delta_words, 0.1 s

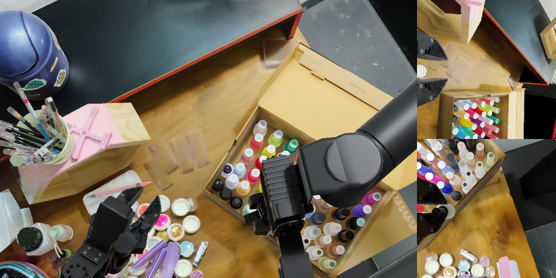R 103 1023 55, 3 99 -14, -98 1 -18, 13. L -109 985 102, 35 71 61, 86 1 -51, 29. Camera 1203, 0 98 21, 100 0 0

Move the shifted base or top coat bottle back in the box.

R right 5 down 1 away 13 tipaway 0 close 13 L right 0 tipaway 0 open 1
